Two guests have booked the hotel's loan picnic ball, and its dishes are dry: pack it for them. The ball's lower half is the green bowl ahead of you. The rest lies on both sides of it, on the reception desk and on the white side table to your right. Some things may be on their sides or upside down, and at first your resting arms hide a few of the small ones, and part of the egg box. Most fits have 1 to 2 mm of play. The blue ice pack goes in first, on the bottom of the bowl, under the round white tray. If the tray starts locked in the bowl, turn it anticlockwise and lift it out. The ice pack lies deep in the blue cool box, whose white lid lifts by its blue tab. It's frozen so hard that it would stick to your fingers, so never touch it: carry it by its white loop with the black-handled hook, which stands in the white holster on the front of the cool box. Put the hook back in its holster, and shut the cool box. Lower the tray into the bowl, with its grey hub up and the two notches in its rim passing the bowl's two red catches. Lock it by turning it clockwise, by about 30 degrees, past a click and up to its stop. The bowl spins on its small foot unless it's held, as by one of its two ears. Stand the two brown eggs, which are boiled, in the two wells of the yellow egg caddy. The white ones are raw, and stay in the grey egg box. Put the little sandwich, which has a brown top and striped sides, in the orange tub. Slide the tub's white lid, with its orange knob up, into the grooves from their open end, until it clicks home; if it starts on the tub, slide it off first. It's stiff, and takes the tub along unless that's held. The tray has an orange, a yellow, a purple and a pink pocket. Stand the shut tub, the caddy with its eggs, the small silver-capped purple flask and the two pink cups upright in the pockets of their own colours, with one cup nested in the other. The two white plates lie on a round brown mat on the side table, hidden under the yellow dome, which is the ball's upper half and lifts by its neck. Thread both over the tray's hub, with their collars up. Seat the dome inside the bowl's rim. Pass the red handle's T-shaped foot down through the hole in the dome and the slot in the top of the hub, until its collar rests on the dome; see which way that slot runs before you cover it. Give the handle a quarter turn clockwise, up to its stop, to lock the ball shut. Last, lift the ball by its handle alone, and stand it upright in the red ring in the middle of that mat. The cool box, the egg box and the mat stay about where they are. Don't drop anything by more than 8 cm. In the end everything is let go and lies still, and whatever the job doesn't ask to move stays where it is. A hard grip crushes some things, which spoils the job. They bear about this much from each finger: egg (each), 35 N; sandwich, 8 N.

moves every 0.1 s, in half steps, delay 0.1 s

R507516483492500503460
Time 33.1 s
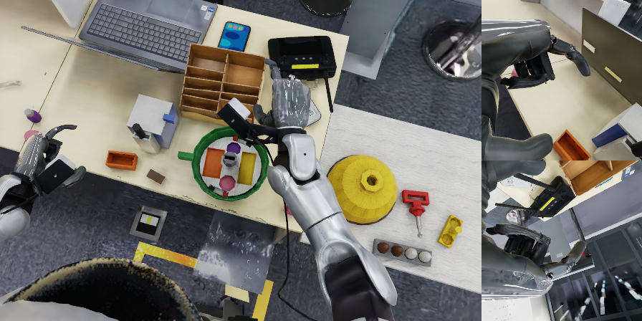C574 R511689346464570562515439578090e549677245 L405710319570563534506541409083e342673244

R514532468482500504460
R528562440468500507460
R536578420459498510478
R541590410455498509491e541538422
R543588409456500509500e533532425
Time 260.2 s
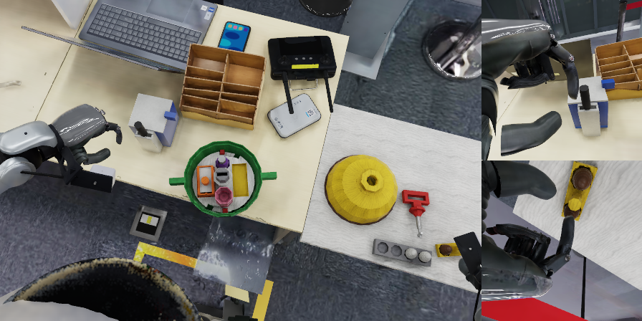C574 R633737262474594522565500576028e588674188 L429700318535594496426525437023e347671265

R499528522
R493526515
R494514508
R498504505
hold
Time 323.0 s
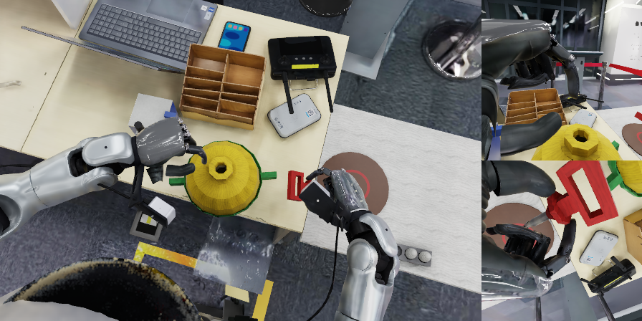C574 R532713297431571510503489599035e543695204 L480689303567574505427567484025e379684277

R398462525518460521490 L558498453547484484500
R398460525516462522490 L558500454543484485500
R421466521513470519490 L552510474526492489500
R444474515511480513490 L544520493509498495500
R474488509506490506490 L525514504
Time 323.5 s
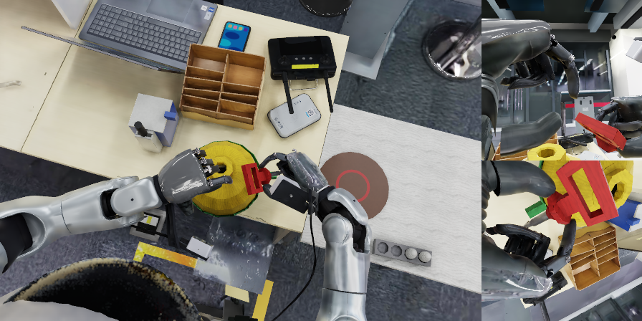C574 R510705302419558497478475594035e544693213 L492691296571561534435576500025e387690272

R489494504e511498507 L512502498
R499498503e511498501 L504498499
hold
hold
hold
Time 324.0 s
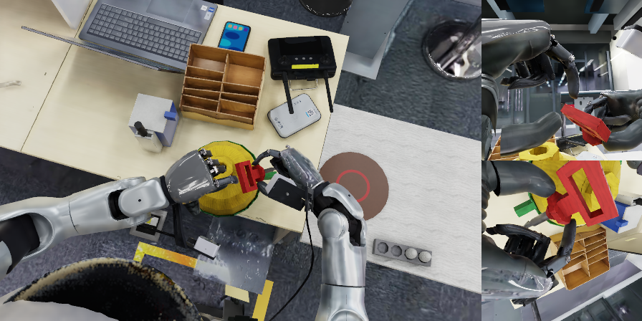C574 R509704302418558496477473594035e545693215 L493692296572561534435576500025e391690271

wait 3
L517510507
L532518514503498501500
L536520513
L534518512e534490520
L520510508e519490519
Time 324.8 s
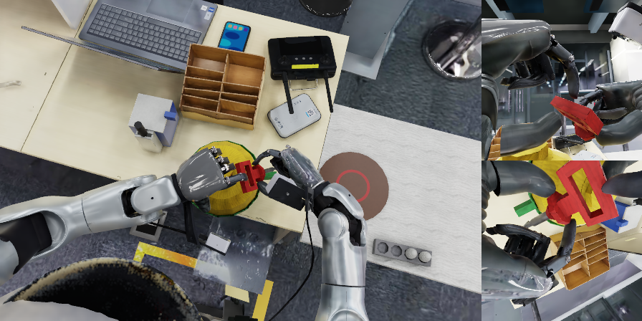C574 R509704303418557496476473593035e545693215 L499697298571561535435576500025e395690272

L508496510
L501496504
hold
hold
L498498501500500500474
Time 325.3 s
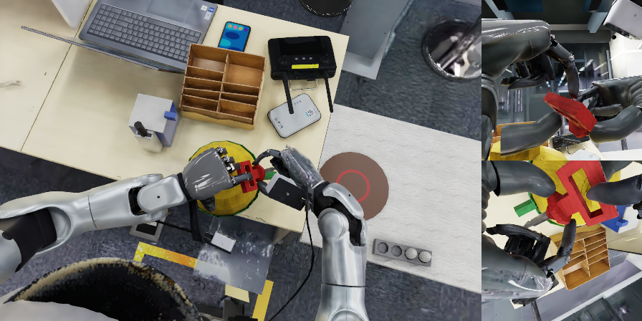C574 R509704303418557496476473593035e545693215 L500696299571561536435576501025e397689274

L498498501500500500474
L500500500500500500491
L500500500500500500491
L500500500500500500491
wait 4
R500500500500500500520
R502500499500500500520
R504498499500500500517
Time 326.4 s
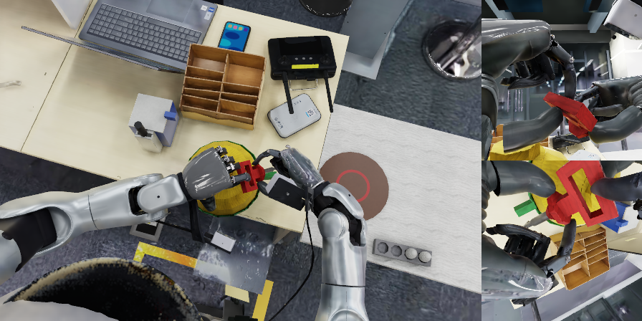C574 R509704303418557496476473593044e545693215 L500696299571561536435576500013e397689274

R504498501500500500505
R522484501
R539470503
R550464504e539494503
R550464504e539492503
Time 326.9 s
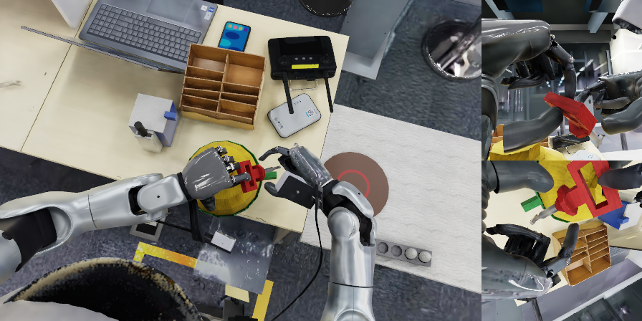C574 R514700303418557495477474594046e547692215 L500696299571561536435576500013e397689274

R530482502
R511492501
hold
hold
hold
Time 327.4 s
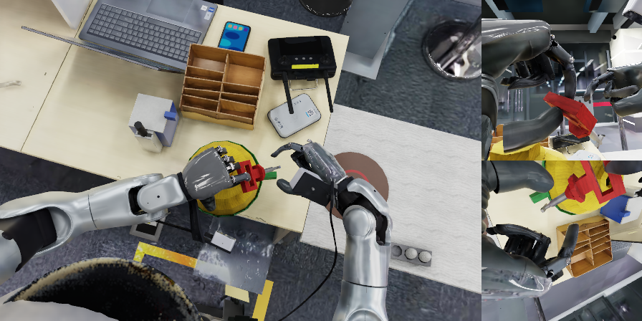C574 R519697303418558496476473593047e552691216 L500696299571561536435576500013e397689275

hold
R515512499498502494460 L495482504496502508491
R530524500497504486460 L489464506491502518491
R558546501497508473474 L480426515487504530491
R577560501496510465500 L475404519485506541491
R587566502495510461500 L472398524486506545491
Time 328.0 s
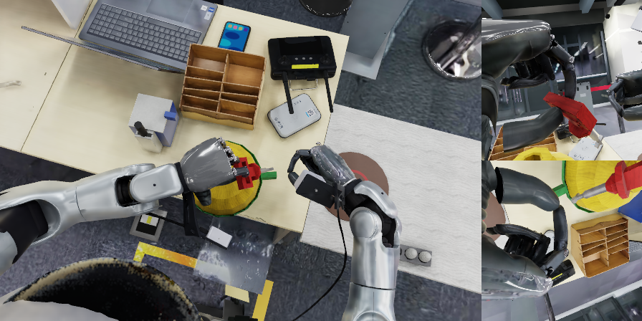C574 R529705303429570498477479595000e557690215 L497685300556579525419559494013e396683282

R587566502497510461500 L474410524484506546491
R589566501497510461500 L476436523484506546491
R589568501495510461500 L479454520484508546491
R589568501497510461500 L479478520484508546491
R587566502497510461500e539482501 L480490522483506544491
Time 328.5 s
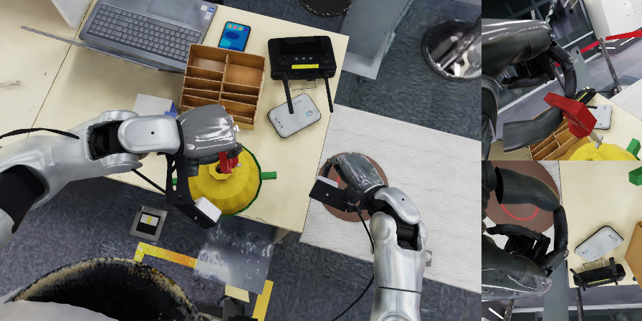C574 R552723304458591502481490598000e567687214 L490674305516599506402517492013e400669295

R587566502495510461500e534482507 L489504517489502529491
R594566502495512460500 L498508511494502515491
R587564502497512461500 L499510503496502508491e498480511
R583564501498510463500 Le495482510
R562548502497506473500 L496496508
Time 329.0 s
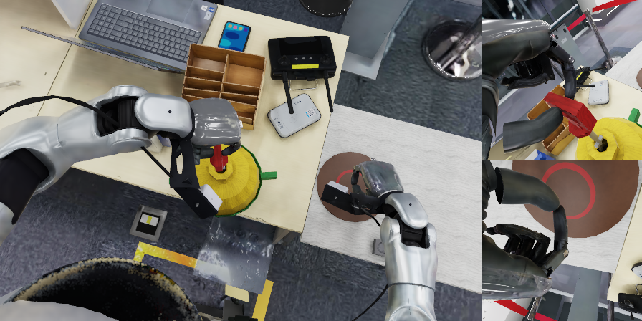C574 R572739304489599501488497599000e572684216 L488676307501600499400501494013e404662300

R542532505498506482500 L498500505
R518514504499502492500
R503504501
hold
hold
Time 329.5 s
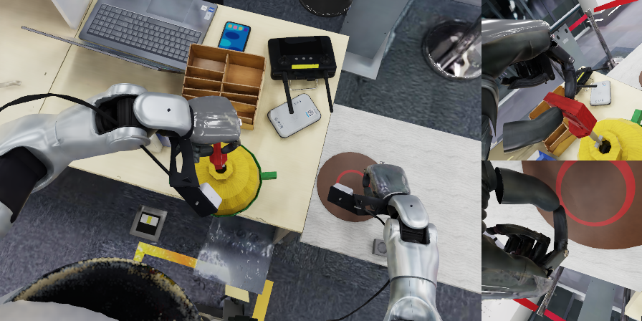C574 R580744304500600500491500600000e572683220 L488675307501600499400501493013e403661300

hold
R499514503
R499528503
R496526501
R496520501
R498514501
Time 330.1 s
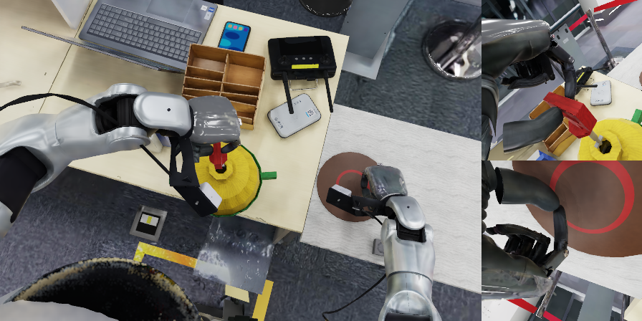C574 R580749304500600500491500600000e571683222 L488675307501600500400501493013e403661300

R499512503
R504506501
R509502497
R516502492
R523502492
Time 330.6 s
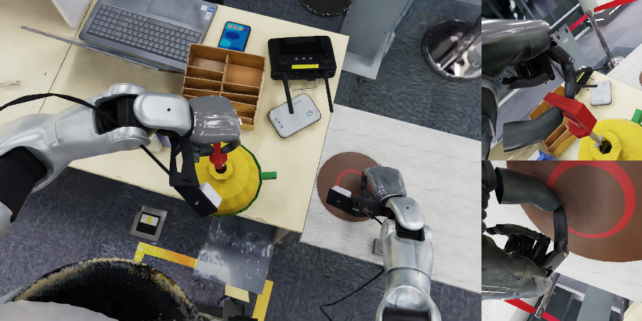C574 R580751304500600501490499600000e570682225 L488675307501600500400501493013e403661300

R523502492
R522502490
R514502493
R507502495
R503502497
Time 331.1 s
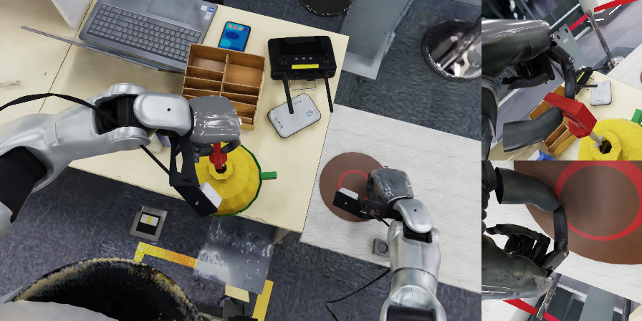C574 R584751303500600501490499600000e572681225 L488675307501600500400501493013e403661300

R504500499
R504502499
R503502497
hold
hold
hold
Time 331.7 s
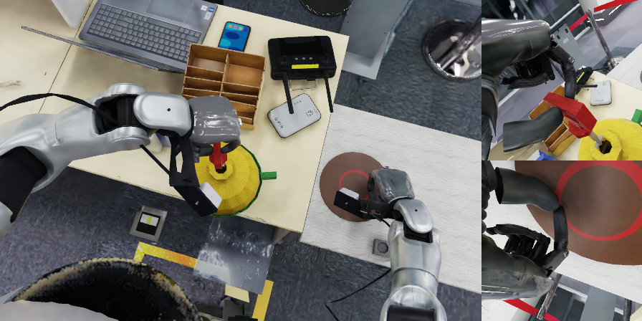C574 R585751303500600500491500600000e572681225 L488675307501600500400501493013e403661300

hold
R505500496
R509500495
R513500494
R513500494
R514500493
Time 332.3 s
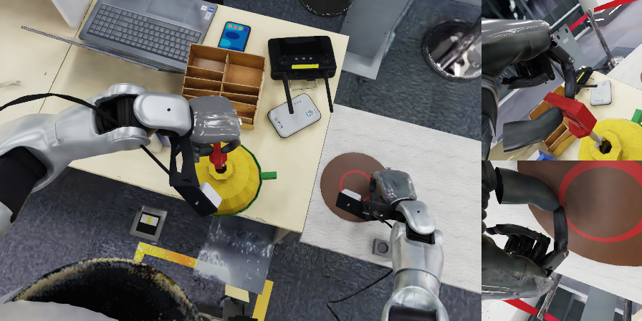C574 R586751302500600500490500600000e572681225 L488675307501600500400501493013e403661300

R513500495
R509500497
R506500498
hold
hold
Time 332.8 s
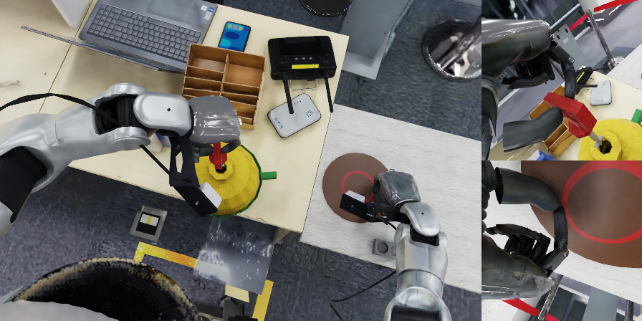C574 R588751301500600500491500600000e573680225 L488675307501600500400501493013e403661300

hold
R504500499
R509500497
R511500494
R511500494
R507482495
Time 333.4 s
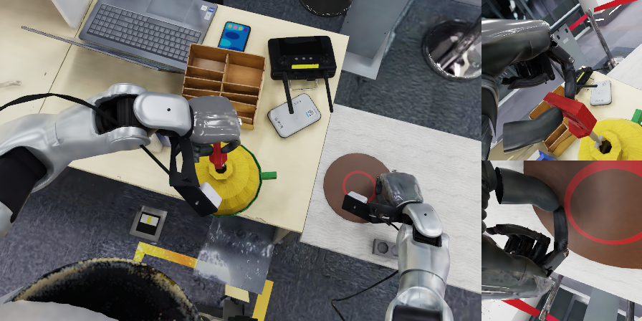C574 R589751300500600500491500600000e574680224 L488675307501600500400501493013e403661300

R502464499
R491452499503498501535
R482450498501496504535
R459444493503490508521e524496454
R440436493504484511505e525494455
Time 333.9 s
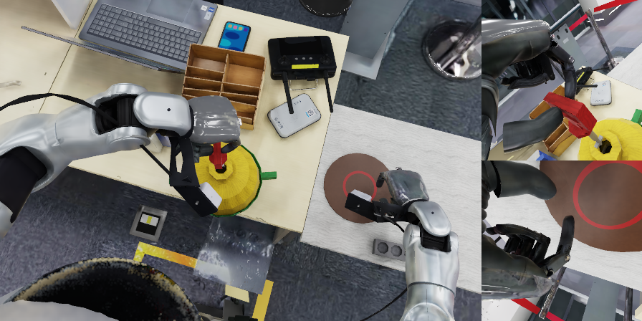C574 R587741299497600500489500599029e577681216 L488675307501600500400501493013e403661300

R428432487502480512500
R420424489503480514500
R416420489505480515500
R418418490506480517500
R416420491504480518500
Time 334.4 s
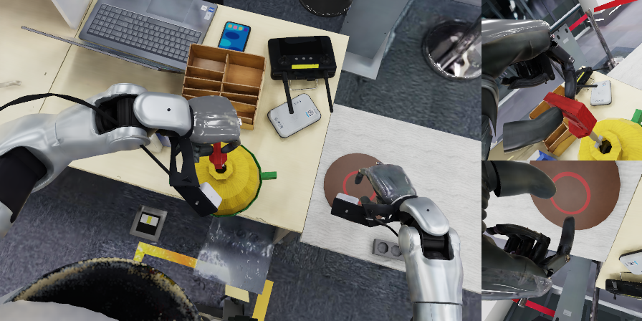C574 R566720296482598500472495596030e581680207 L488675307501600500400501493013e403661300

R416418491503480516500
R416418491505478515500
R415416491506478517500
R416416495506480517500
R416418495506482517500
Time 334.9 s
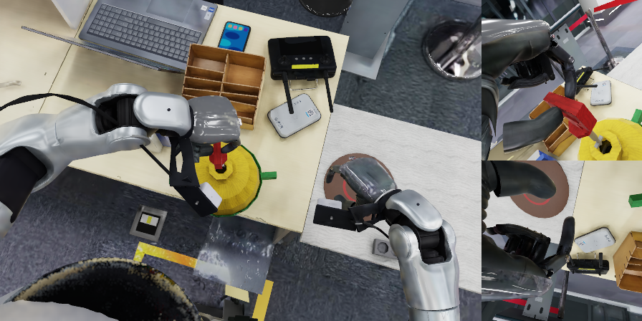C574 R545701293469595497456488589030e581680208 L488675307501600500400501493013e403661300

R435434497505486513500
R453450499505488509500e498498520
R475472502504494505500e504496511
R492488501
R498496501
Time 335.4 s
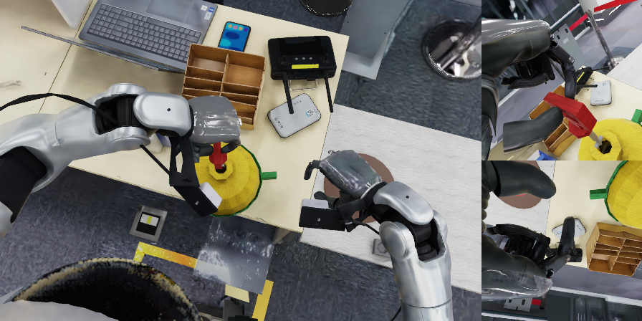C574 R535691293463593496451484586030e579681212 L488675307501600500400501493013e403661300

R496496499
R496496499
R496496499
R496496501
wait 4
L502508499
L504516499502502499491
L502530499
L499538498
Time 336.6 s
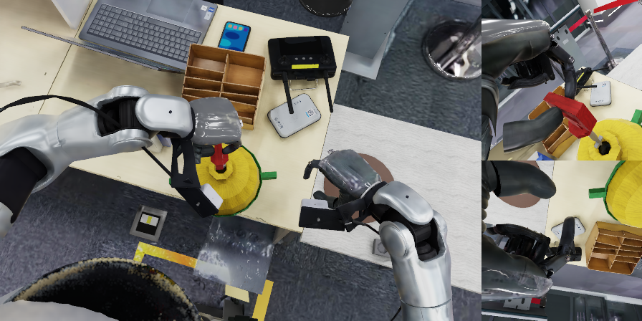C574 R535691293462593497451483585030e579681212 L488677308502600501400502494013e403662300

L497544499
L499544498
L497542499
L499538498
L499524498
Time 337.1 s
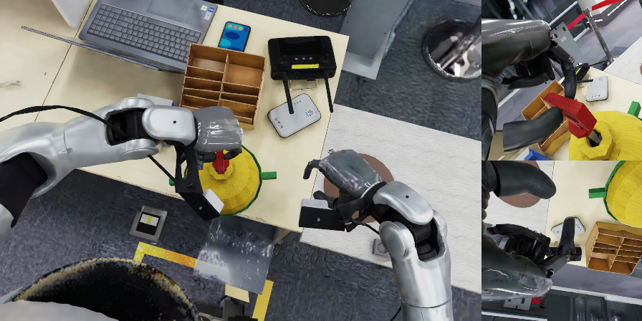C574 R535691293462593497451483585030e579681212 L489688308502600501400502494013e401665298

L499510498
hold
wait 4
L499506498
L499512498
L497520499
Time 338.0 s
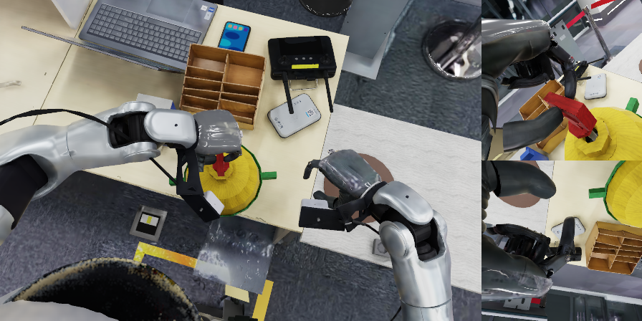C574 R535691293462593497451483585030e579681212 L488690307502600501400502494013e401666298

L498524501
L500524500
L500522500
L500514500
L500504500
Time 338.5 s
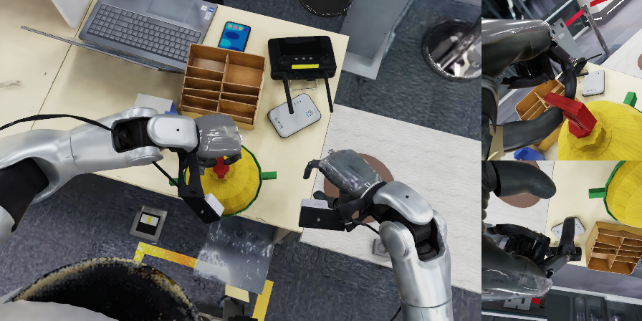C574 R535691293462593497451483585030e579681212 L488695307502600501400502494013e400668297

hold
hold
L499500498500500500520
L499500498500500500520
L500498500500500500513
L500494500
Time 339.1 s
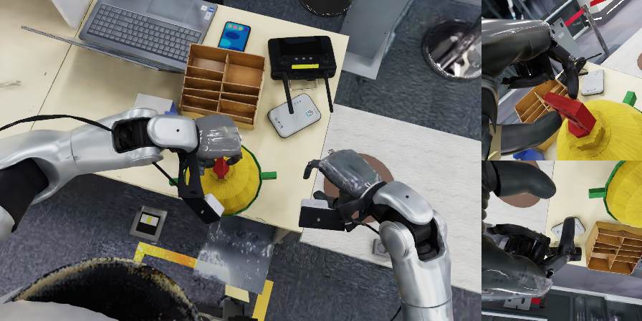C574 R535691293462593497451483585030e579681212 L488695307502600500400502494024e400668297

L500476500
L500456500
L496448501498494494500
L492452501495490493500
L476470498488478485500
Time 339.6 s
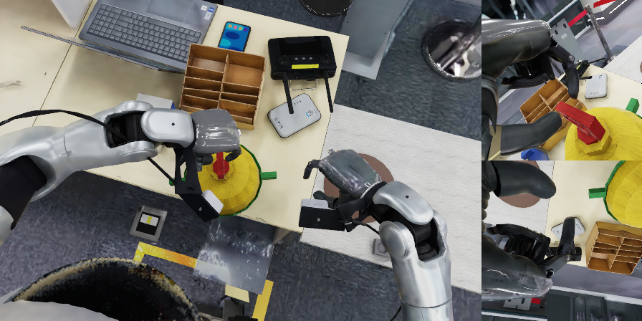C574 R535691293462593497451483585030e579681212 L487687307504600498401503490025e399669295

L467482497481466477500
L455500492475460477500
L454504488473458476500
L454508488472456474500
L456510488472456474500e478574406
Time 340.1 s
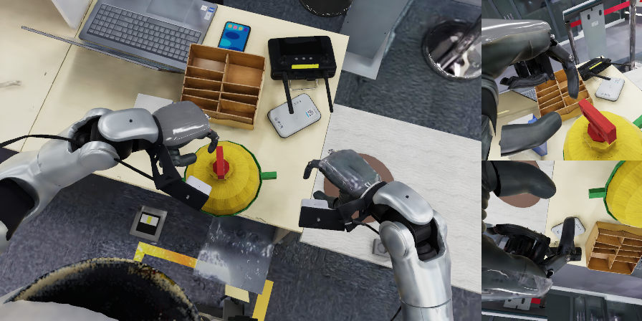C574 R535691293462593497451483585030e579681212 L478682308530594486414520453025e391681283

L456520488472458474500e487570395
L463530479469460473500
L462546481469458473500
L459558485471458472500
L457582485472456474500e497536362
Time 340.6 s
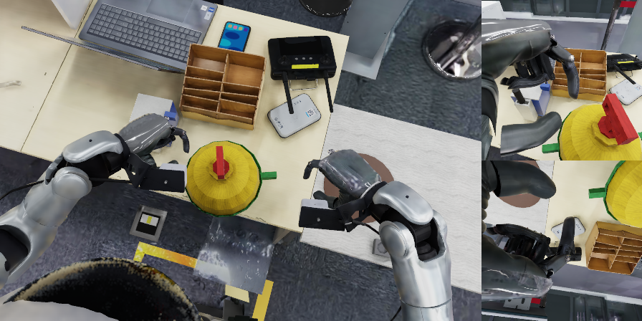C574 R535691293462593497451483585031e579681212 L468687308556581483442524422025e386694261

L457598485472456474500e508526358
L465610478467458471500
L461612484467458473500
L459610487470456474500
L461606486472456474500
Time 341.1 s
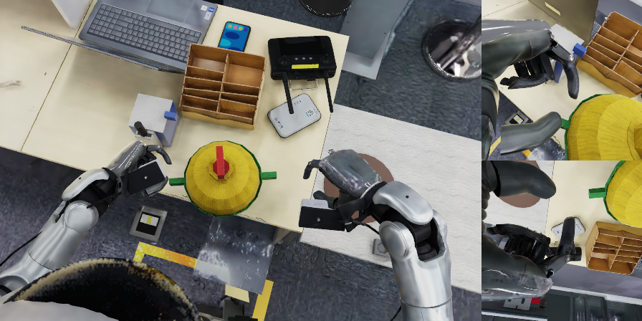C574 R535691293462593497451483585031e579681212 L455714307580560496487511402025e387698232

L472582486478466478500
L482560489482476485500
L492526496491488493500
L499508498
hold
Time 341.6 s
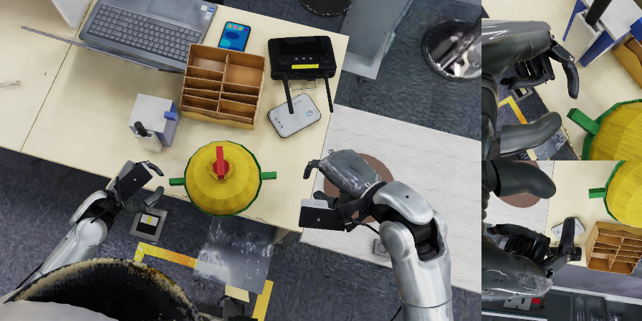C574 R535691293462593497451483585031e579681212 L450727305586551504505499400025e391698223

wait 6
L511506502
L521514505502498499500
Re501500497 L518510502e505502513
L520510502
Re499500498 L510508503e494502515
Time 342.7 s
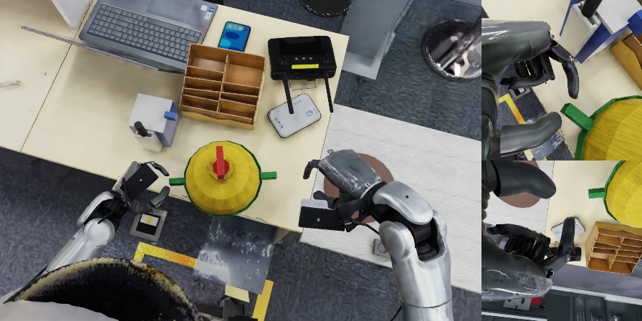C574 R535691293462592497451483585031e579681212 L454729305587550506506500400025e393698224

L516510503
L516512505
Re501500497 L513508502e500502513
L517504500
L507506502
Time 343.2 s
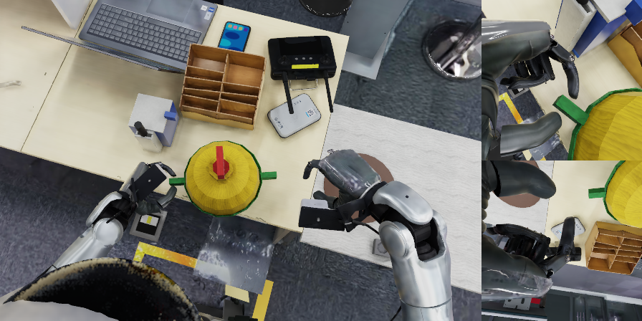C574 R535691293462592497451483585031e579681212 L457731306587550506506500400025e394698227

L503502501
hold
hold
L503500501500500500473
L503500501500500500473
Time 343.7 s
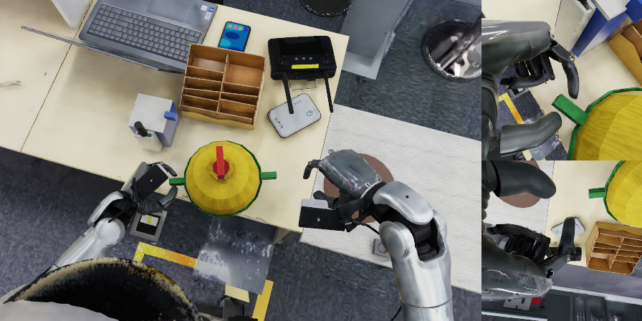C574 R535691293462593497451483585031e579681212 L458731306586550506506500400019e394699228

L502500499500500500490
L502500499500500500490
L502500499500500500490
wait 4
R486500503507492495496
R472498505514484493500
R451494511525472487500
R434492517532464483500
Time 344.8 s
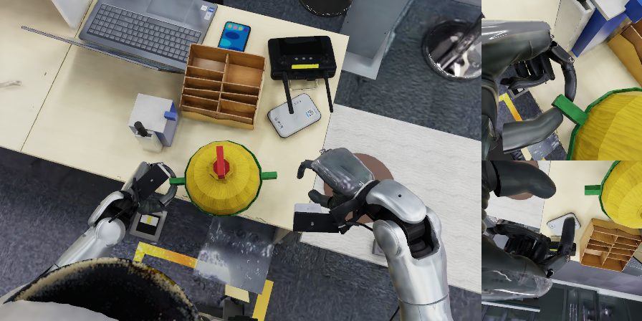C574 R531691294466594501443479579031e579680214 L458731306586550506507500400013e394699228

R424490520534460482500
R422488520536458481500
R422488520537458483500e498470566
R422486520537458483500e497464571
R429488522537458479500
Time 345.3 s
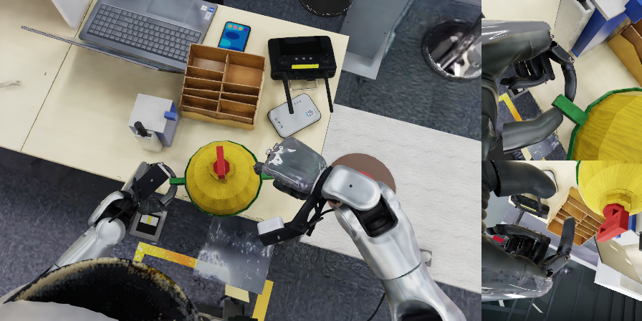C574 R510689298479595524413471540031e577675229 L458731306586550506507500400013e394699228

R425486522538458481500
R421486521536460481500
R420486519536460481500e471450576
R438488515527468486500e484446565
R462488517521478488500
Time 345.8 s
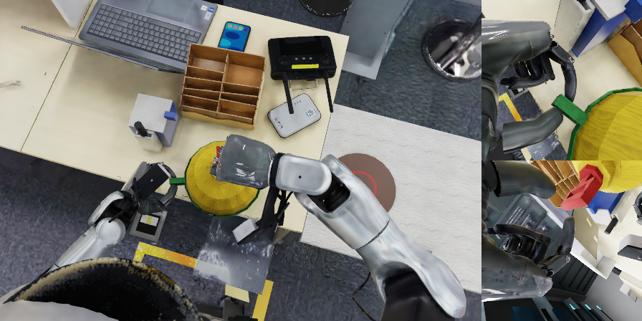C574 R492687302482587545402480499031e571667244 L458731306586550506507500400013e394699228

R480494509511488494500
R490496501
hold
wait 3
R501516504
R504530505
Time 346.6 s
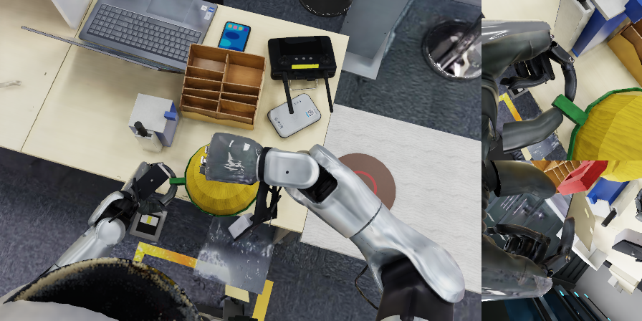C574 R489687304481585549402482493031e569664249 L458731306586550506507500400013e394699228

R501536508
R497536510e499486511
R495530510e499480515
R501520516
R499510509
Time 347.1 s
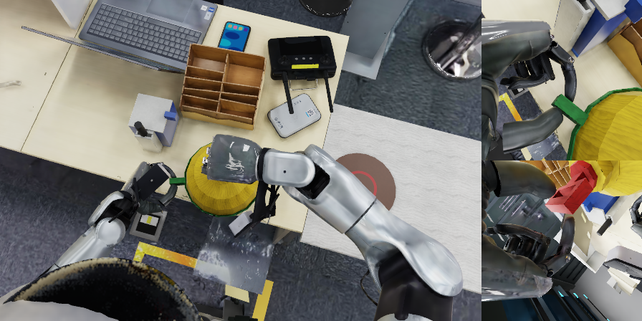C574 R489695307481586548402482493031e568663250 L458731306586550506507500400013e394699228

R496502501
hold
hold
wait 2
R500502500500502500471
R500502500500502500471
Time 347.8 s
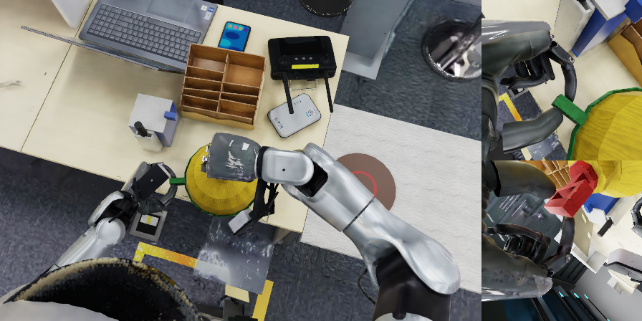C574 R489695307482586548402482494022e567663251 L458731306586550506507500400013e394699228

R499500498500500500491
R500500500500500500490
R500500500500500500490
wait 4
R500500500500512500490
R500500500500524500490
R501500497501526502490
R501500497501526502490
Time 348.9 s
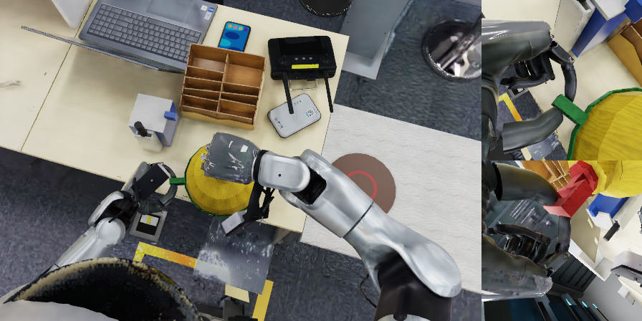C574 R489695307487586550402483505013e568664249 L458731306586550506507500400013e394699228

R501500497500528500490
R499500498500528500490
R500500500500528500490
R500500500500528500490
R500500500500528500490
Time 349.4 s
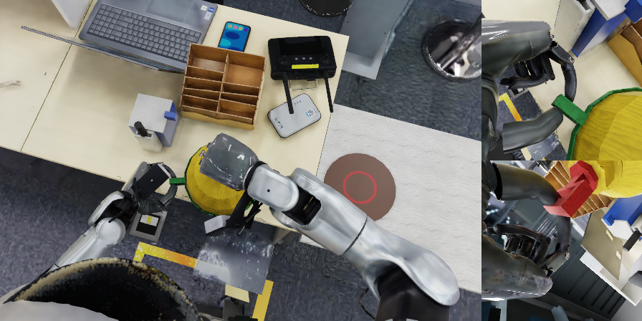C574 R489695307501586552406483530013e568668245 L458731306586550506507500400013e394699228

R499500498500528500490
R499500498501528502490
R499500498501528502490
R497500499500528500490
R497500499500526500490
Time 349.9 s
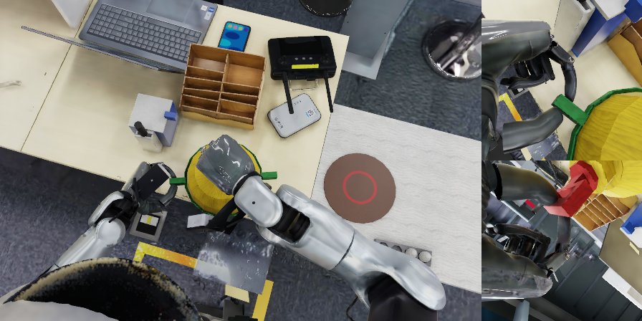C574 R489695307514585550417482553013e565673242 L458731306586550506507500400013e394699228

R497500499500526500490
R497500499500528500490
R497500499499528503490
R497500499499528503490
R497500499500528500490
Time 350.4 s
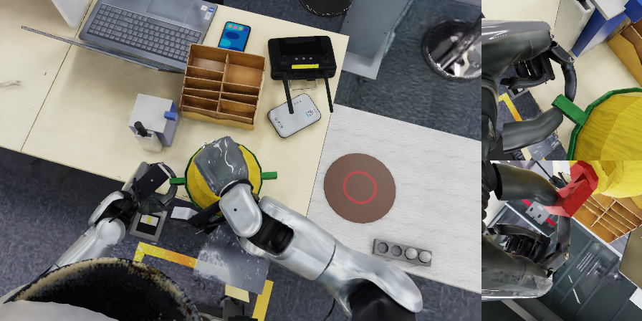C574 R489695307526585545433482572013e557678240 L458731306586550506507500400013e394699228

R497502499500528500490
R498502501500528500490
R498502501498530501490
R498502501498530501490 Le491500505
R497502499500528500490 Le491500505
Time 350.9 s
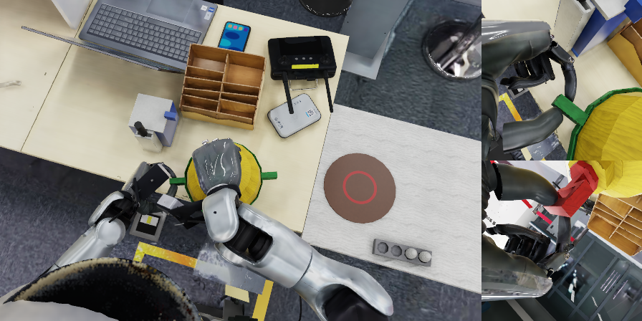C574 R489695307536585537453482587013e547683237 L458731306587550506507500400013e394699228

R497500499500516500490 L496500501
hold
hold
hold
hold
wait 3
